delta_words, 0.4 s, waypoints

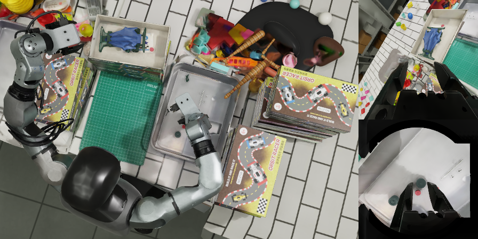R 37 1238 184, -17 94 29, 88 2 47, 29. L -278 980 373, 52 72 46, 27 37 -89, 54. Camera 1256, 0 99 14, 100 0 0

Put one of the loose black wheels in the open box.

R right 1 down 2 near 1 cw 1 close 19 L down 1 tipaway 0 open 1
